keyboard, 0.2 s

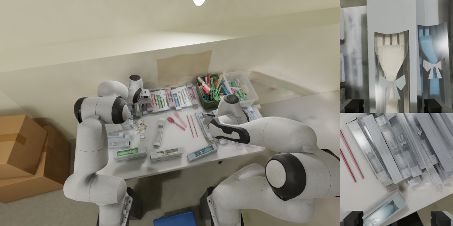R 272 950 514, 1 100 -1, 97 -1 -25, 69. L -253 1107 799, -9 99 -4, 98 10 16, 62. Camera 1148, -1 84 55, 100 2 0

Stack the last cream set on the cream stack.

-
